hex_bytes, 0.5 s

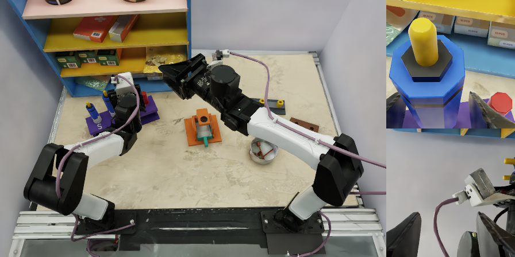R -73 592 506, -70 6 72, 13 99 4, 45. L -232 788 575, -27 19 94, 96 -1 28, 51. Camera 949, 0 87 49, 100 0 0

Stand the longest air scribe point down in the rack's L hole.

8008008008008008007A780E7FB6517FB7FB7FF678
